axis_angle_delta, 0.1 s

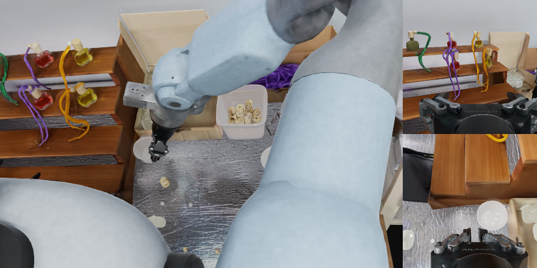R 395 86 61, -3 40 -92, 100 3 -2, 14. L 299 322 187, 92 -28 -26, -28 -96 3, 104. Camera -24 -208 840, 52 20 -83, 11 -98 -17

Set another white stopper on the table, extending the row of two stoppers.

right position: 3.3 2.2 0.5; rotation: 0.01 -0.22 0.98 4.0; gripper: 1.3
